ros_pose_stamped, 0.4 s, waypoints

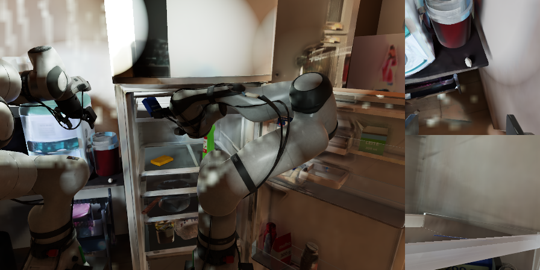R 468 14 560, 56 81 -20, -83 55 -8, 60. L 352 303 518, 50 -1 -87, 0 -100 2, 89. Camera -643 -238 812, 95 4 -30, 5 -100 0
right_pose: {position: {x: 0.4682, y: 0.0135, z: 0.5599}, orientation: {x: -0.388, y: 0.670, z: 0.271, w: 0.572}}
right_gripper: {position: 0.0602}
left_pose: {position: {x: 0.3518, y: 0.3034, z: 0.5175}, orientation: {x: 0.966, y: 0.004, z: 0.257, w: 0.007}}
left_gripper: {position: 0.0888}

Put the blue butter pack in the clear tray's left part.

right_pose: {position: {x: 0.4808, y: 0.0148, z: 0.5610}, orientation: {x: -0.393, y: 0.672, z: 0.256, w: 0.574}}
right_gripper: {position: 0.0887}
left_gripper: {position: 0.0889}
